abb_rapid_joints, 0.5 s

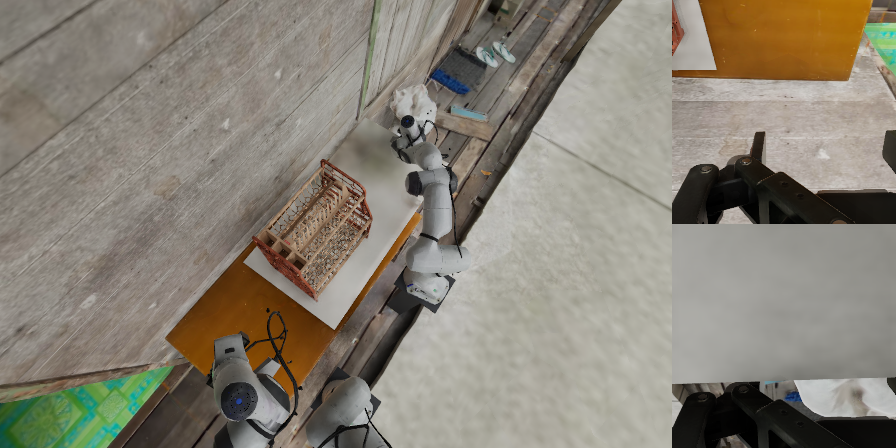R joints -53 71 -1 -58 -27 148 56, 477 -1034 -33, 1 -44 -90, 100 0 1, 88. L joints -10 -50 9 -128 10 106 -5, 375 377 571, 47 1 -88, -3 100 0, 84. Camera 119 186 1576, 22 -30 -93, -80 -60 0
T_ROB_R: MoveAbsJ [-53.4,71.0,-0.7,-58.2,-27.5,148.3,56.4], vmax, fine, tool0;
T_ROB_R: g_MoveTo 88.0;
T_ROB_L: MoveAbsJ [-9.6,-50.4,9.3,-127.6,9.9,105.9,-5.0], vmax, fine, tool0;
T_ROB_L: g_MoveTo 84.2;

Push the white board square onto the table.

T_ROB_R: MoveAbsJ [-52.5,70.4,-2.4,-58.8,-24.6,148.5,54.6], vmax, fine, tool0;
T_ROB_R: g_MoveTo 87.8;
T_ROB_L: MoveAbsJ [-9.7,-50.0,9.2,-127.3,9.9,106.2,-5.1], vmax, fine, tool0;
T_ROB_L: g_MoveTo 84.7;
